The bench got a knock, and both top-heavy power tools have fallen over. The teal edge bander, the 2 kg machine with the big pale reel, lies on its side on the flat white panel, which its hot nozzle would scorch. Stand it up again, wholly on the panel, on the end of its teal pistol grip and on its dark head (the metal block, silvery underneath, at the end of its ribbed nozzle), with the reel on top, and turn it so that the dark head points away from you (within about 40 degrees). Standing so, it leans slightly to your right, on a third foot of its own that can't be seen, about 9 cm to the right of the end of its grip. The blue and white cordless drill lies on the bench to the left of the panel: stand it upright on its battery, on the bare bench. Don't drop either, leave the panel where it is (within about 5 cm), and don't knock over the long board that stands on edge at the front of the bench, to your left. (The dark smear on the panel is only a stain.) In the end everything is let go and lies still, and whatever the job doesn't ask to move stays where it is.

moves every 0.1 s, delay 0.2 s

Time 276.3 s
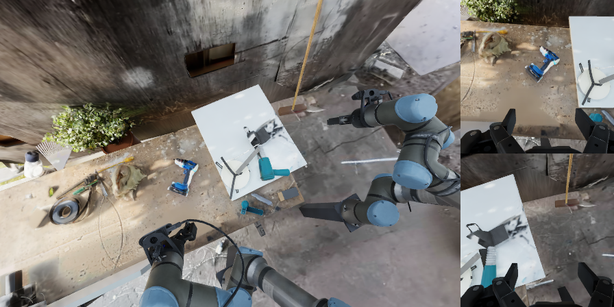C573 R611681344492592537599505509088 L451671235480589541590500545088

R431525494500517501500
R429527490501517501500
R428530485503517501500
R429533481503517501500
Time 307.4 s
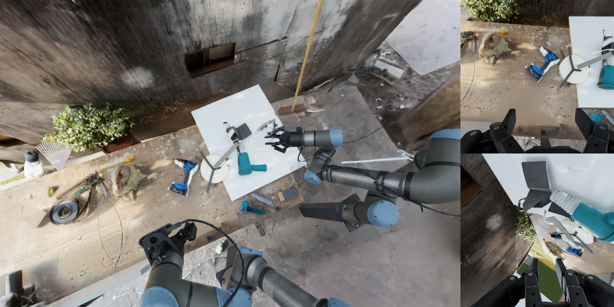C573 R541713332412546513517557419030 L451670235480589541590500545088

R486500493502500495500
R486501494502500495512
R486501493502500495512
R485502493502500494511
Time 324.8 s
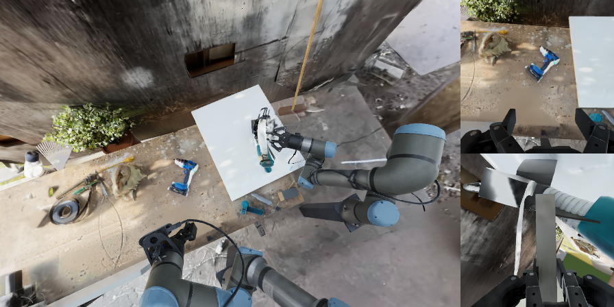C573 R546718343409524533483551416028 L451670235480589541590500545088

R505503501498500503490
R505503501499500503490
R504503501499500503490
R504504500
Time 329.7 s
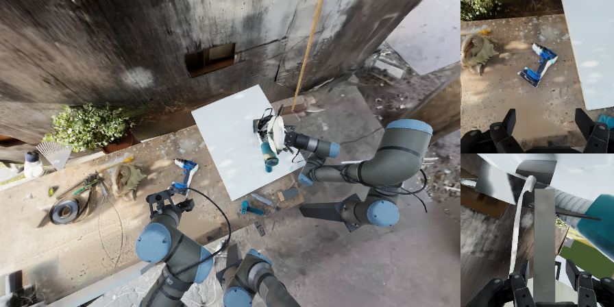C573 R553718345407514533476544414058 L445687257487594531595504530088

R501500499 L496511512498503500500
L497510512498503500500
L497510512497503501500
R501499500 L497510512497503501500
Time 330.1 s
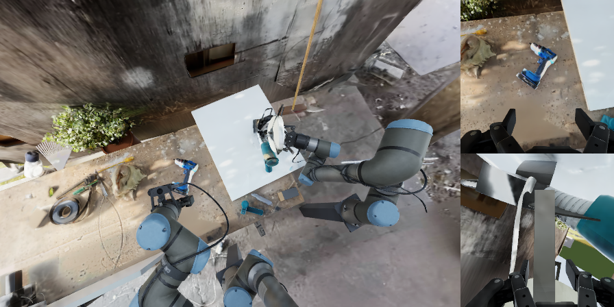C573 R553718345407514533476544414058 L444691260488595529596504527088

R502499500 L496511512497503500500
L497509510
R502500499 L497509510498502500500
R502500499 L497509510498503500500
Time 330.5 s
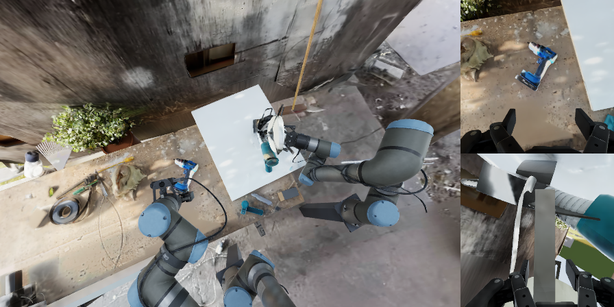C573 R554718345407514533476544414058 L443695264489596526597505523088

R503500499 L496511511497503500500
R503500499 L497511511498503500500
R504500499 L497512512498503500500
R504500499 L497512512498503500500
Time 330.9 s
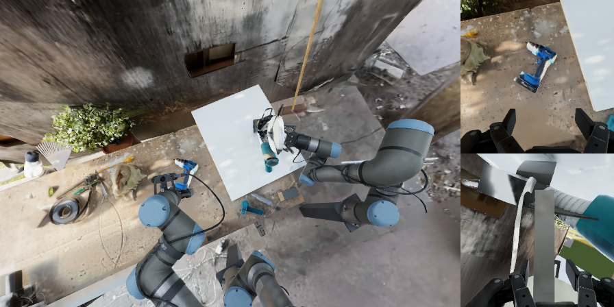C573 R555718344407514533476544414058 L441698268490597524598506520088

R504499499 L496512512497503500500
R503499499 L497509509498503501500
R504499499 L497509509498503500500
R505500499 L498510509498503500500
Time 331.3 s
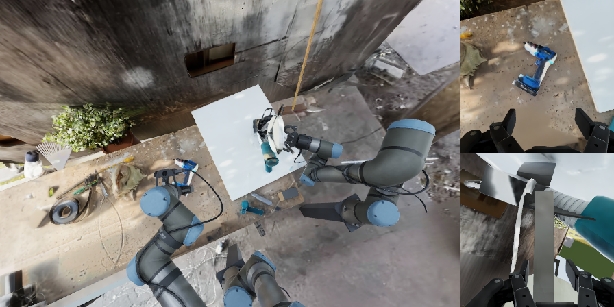C573 R556718344407514533476544414058 L440703272490597521599506516088

R506500499 L497513510497503500500
R506500498 L497513510497503500500
R506499498 L497513511497503500500
R506499498 L497512511497503500500
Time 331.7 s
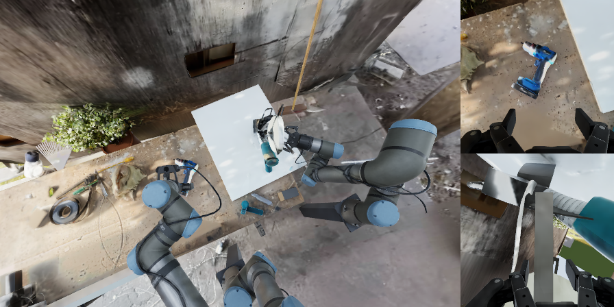C573 R558718343407514533476544414058 L439707276491598518599507512088

R506499499 L497512510497503500500
R505500499 L497510509498503500500
R506499498500500500508 L498511508498503500500
R507499498500500500508 L498512509498503500500
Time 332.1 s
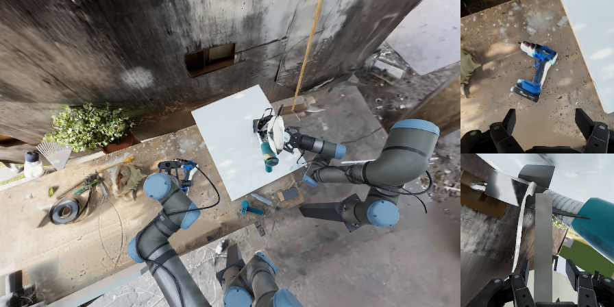C573 R560717343407514533476544414058 L438712279492599515599507508088

R509498498500500500508 L497513509497503500500
R509498498 L497513510497504500500
R509498498 L497513509497504500500
R509498498 L498514509497504500500
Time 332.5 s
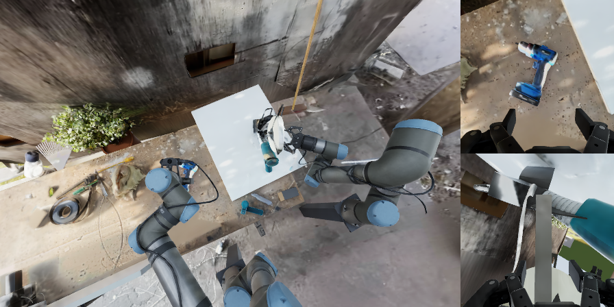C573 R562717342406514533476544413066 L438716282493599513600507504088

R509498498 L497513509497503500500
R507499498 L498511508497503500500
R508498499500500500514 L498511508497503500500
R510497499500500500514 L499513507497504500500
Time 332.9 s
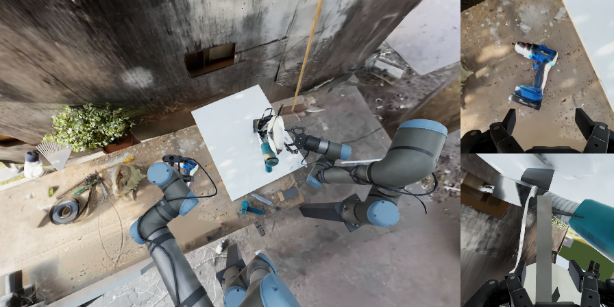C573 R565716341406514533476544413066 L437721285494599509600507499088

R512495499500500500513 L498515508497504500500
R511496499 L497515508497504500500
R511496499 L497514508497503500500
R511496499 L498514507497504500500
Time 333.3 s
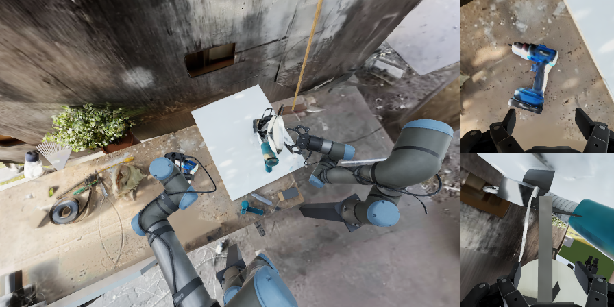C573 R569714341406514533476544413080 L436726288494600505600506494088

R512496499 L498514507497504500500
R510496499 L498512507497504500500
R510496500500501500508 L498513506497503500500
R510495500500501500508 L499514505497504500500
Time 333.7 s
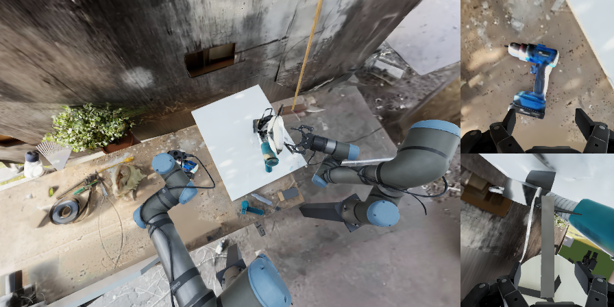C573 R573713340406514533476544414080 L435731290494600502599506489088

R511495501500500500507 L499516505496504500500
R511494500 L498515506496504500500
R511494500 L498515506496504500500
R511494500 L499516506497504500500
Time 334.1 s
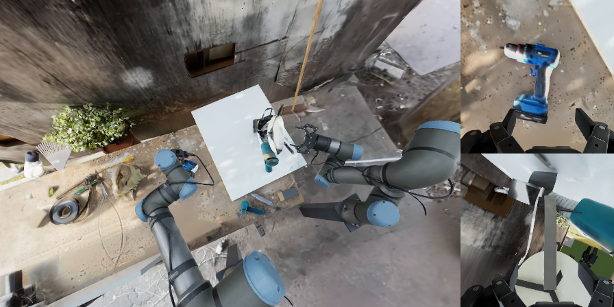C573 R577710340406513533476544414088 L435736292494600497599505484088

R511494501 L499516506496505500500
R509495501 L499513505497504500500
R508495501 L499512503497504500500
R507496500 L499512502497503500500
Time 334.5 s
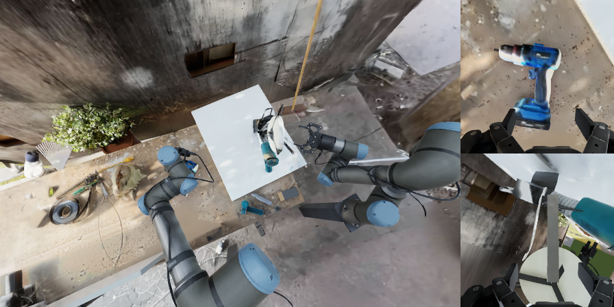C573 R580708341406513533476544414088 L434741294494600493598504479088

R506496500 L499513502496504500500
R505496500 L499512502497504500500
R505497501 L500511501497503500500
R505497501 L500510501498503500500
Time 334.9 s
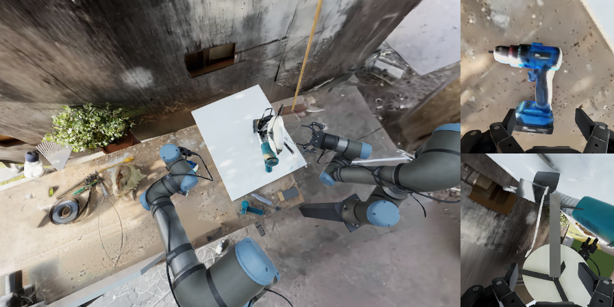C573 R582707341406513533476544414088 L434746294494599490597503474088

R504498501 L500509501498502500500
R504497500 L500508501498503500500
R504498500 L500508501
R503498500 L500506501498502500500
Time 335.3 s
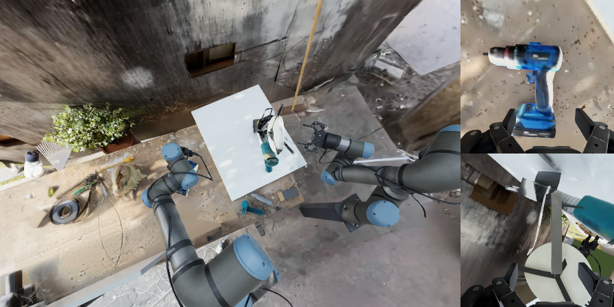C573 R584705341406513533476544414088 L434749295494599487596502471088

R502499501 L500506501
R502499501 L500505501498502500500
R503499501 L500505501
R502499500 L500505500
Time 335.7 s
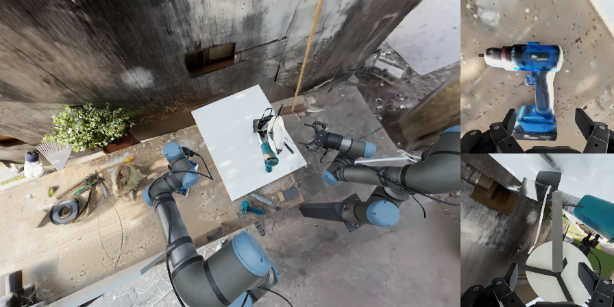C573 R585704341406513533476544414088 L434751295493599485595502469088

R502499500 L500504500499501500500
R502499500 L500503500
R502499501
R502499501
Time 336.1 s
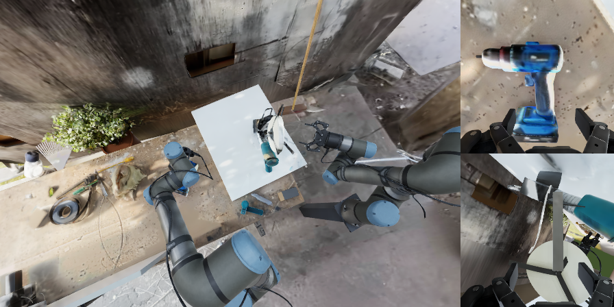C573 R585704341406513533476544414088 L434752295493599484595501468088

R502499500
R502498500
R502498500
R502499501
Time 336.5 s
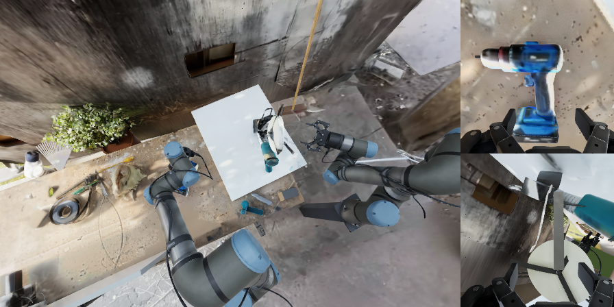C573 R586703341406513533476544414088 L434752295493599484595501468088

R502499501
R502499501
R502498500
R502498500
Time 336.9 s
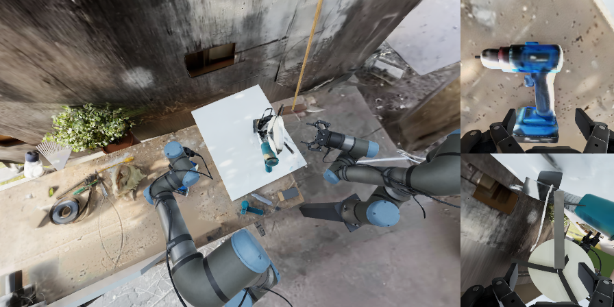C573 R587702341406513533476544414088 L434752295493599484595501468088

R502499500
hold
hold
hold
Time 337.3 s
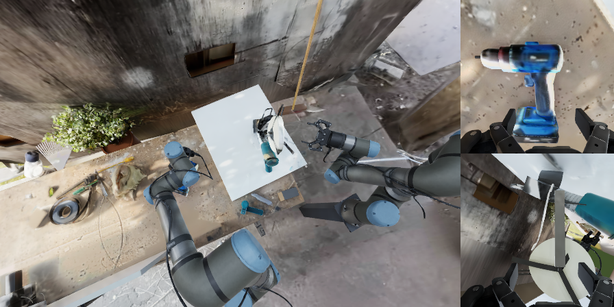C573 R587702341406513533476544414088 L434753295493598483595501468088

hold
L500503501499500500500
L499506502497500501500
L499511501495501502500
L498514499494501503500
L499512499495501502500
L498512498496500502500
L498513497496500501500
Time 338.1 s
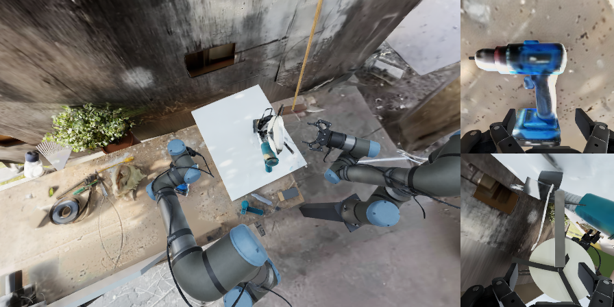C573 R587702341406514533476544414088 L433757295490597477594502467088

L498512497496500501500
L499512496496500501500
L498512496496500502500
L499511496497500502500
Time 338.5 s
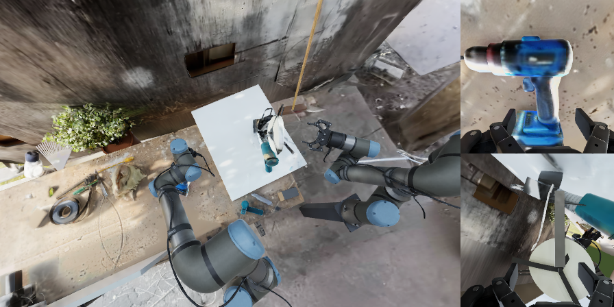C573 R587702341406514533476544414088 L433761294489595472594501466088

L499512496497500501500
L498512495497500501500
L498512495497500501500
L498511495497500501500
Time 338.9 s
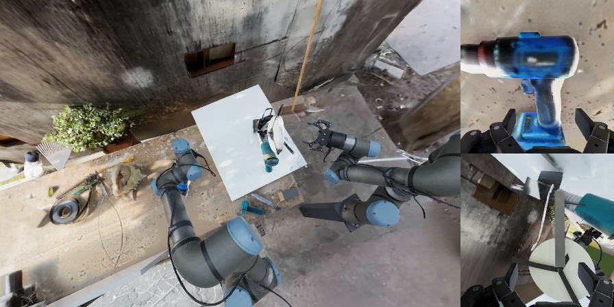C573 R587702341406514533476544414088 L432766292487594468594502466088

L499511496
L499512495497500501500
L499511496
L498510496
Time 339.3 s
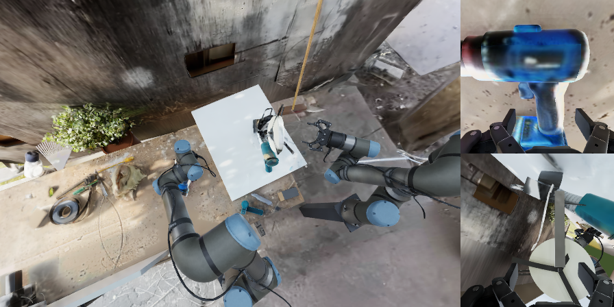C573 R587702341406514533476544414088 L431770291486593465594501466088

L499506498
L499505497
L499505497
L499505497500500500491
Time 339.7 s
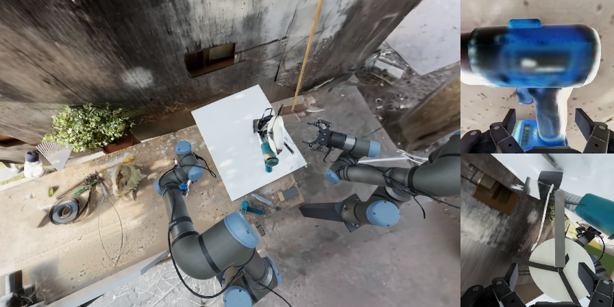C573 R587702341406514533476544414088 L431772290486593465594502466088

L499504498500500500491
L500502499500500500482
L500501499500499500490
L500501499500499500482
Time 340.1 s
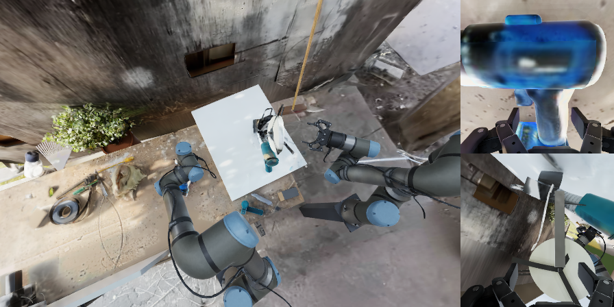C573 R587702341406514533476544414088 L431773290486593465594502466074

L500500499500500500492
L500500500500500500484
L500500500500500500492
L500499500500500500460
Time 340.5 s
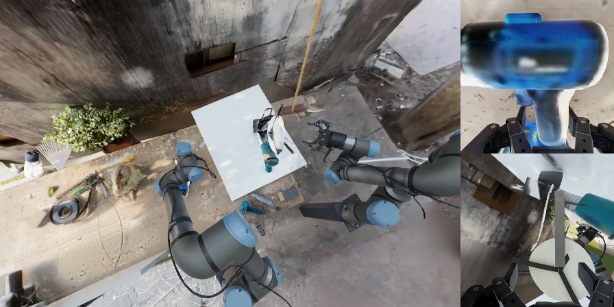C573 R587702341406514533476544414088 L431773290486593465594502466058

L500499500500500500460
L500497500500500500460
L500496500500500500460
L500491500
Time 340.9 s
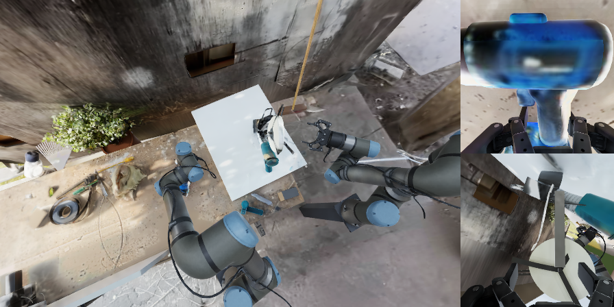C573 R587702341406514533476544414088 L431773290486592465594502466055

L500486501
L499482502
L498482502
L499488502
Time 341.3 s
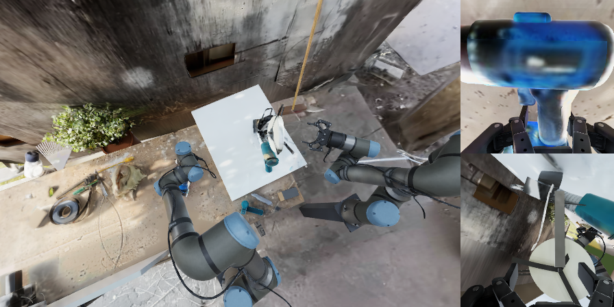C573 R587702341406514533476544414088 L431770289486592464594501466054

L499493501
L499497501
L499497501
L499497502
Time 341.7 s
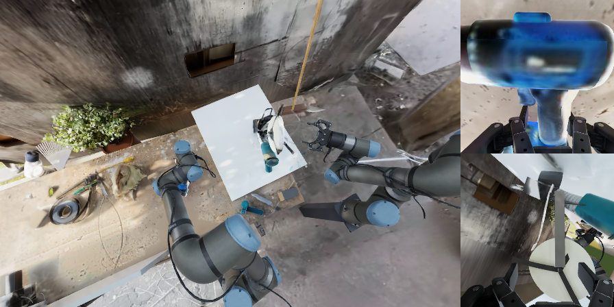C573 R587702341406514533476544414088 L431768289486592464594501466054

L499497501
L499497501
L499498501
hold
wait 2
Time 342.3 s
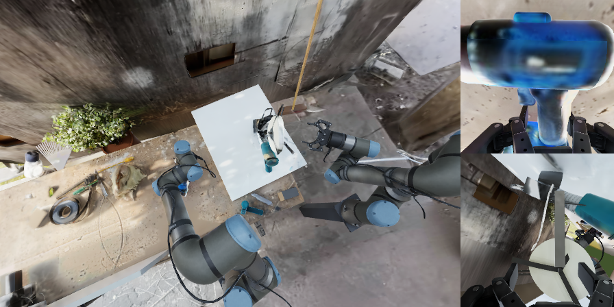C573 R587702341406514533476544414088 L431767289486593465594502466054

L499497501502498503490
L498495502504496506490
L497490504507492511490
L497488505508490514490
L496486505510488516490
L496487505510488516490
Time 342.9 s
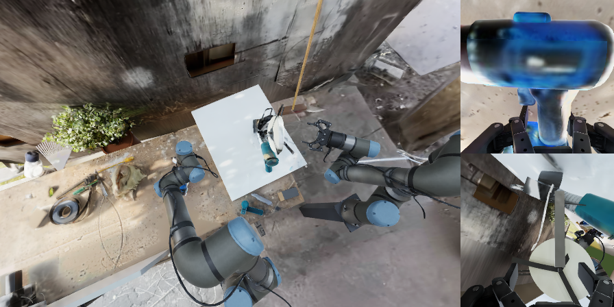C573 R587702341406514533476544414088 L430764291477593470596515475054

L496488504511488516490
L497489505512488515490
L497489504512489515490
L497489504513489514490
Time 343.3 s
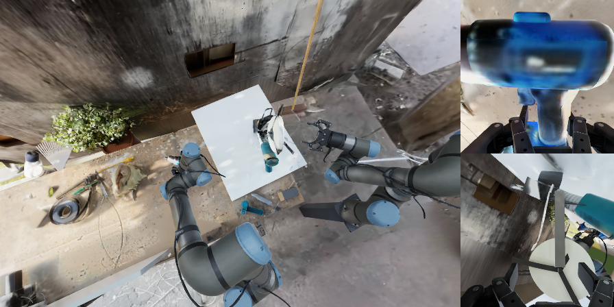C573 R587702341406514533476544414088 L428759293461590479592539495054

L497490503513488514490
L497490503514488513490
L497490504514488513490
L497491503515489513490
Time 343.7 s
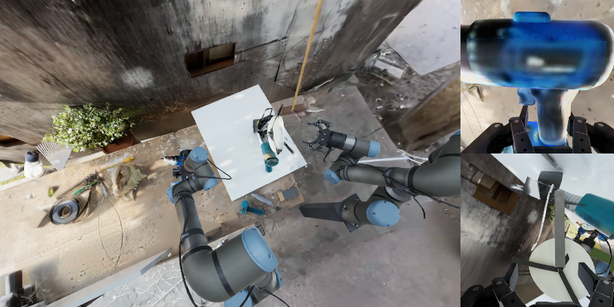C573 R587702341406514533476544414088 L427756294449585486584552514054

L497492503515489512490
L498492502515489512490
L498492503516488511490
L498494502516488511490
